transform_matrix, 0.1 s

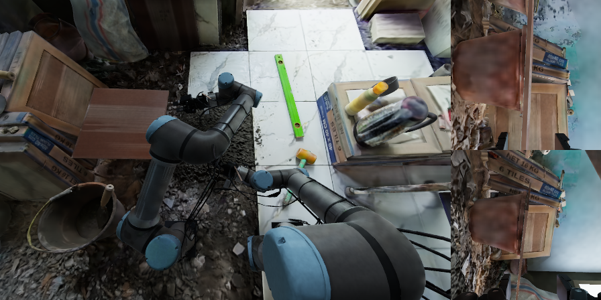R 375 137 135, 42 91 4, -5 -2 100, 52. L 656 293 124, -19 98 1, 2 -1 100, 53. Camera 190 24 884, 28 1 -96, 0 -100 -1
right matrix: -0.908 -0.049 0.416 0.375 0.418 -0.018 0.908 0.137 -0.037 0.999 0.037 0.135; gripper: 0.052
left matrix: -0.981 0.021 -0.193 0.656 -0.193 -0.009 0.981 0.293 0.019 1.000 0.013 0.124; gripper: 0.053

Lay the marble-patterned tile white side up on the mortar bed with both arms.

right matrix: -0.927 0.032 0.372 0.372 0.370 -0.061 0.927 0.254 0.052 0.998 0.044 0.123; gripper: 0.053
left matrix: -0.982 0.042 -0.183 0.668 -0.186 -0.078 0.979 0.301 0.027 0.996 0.085 0.109
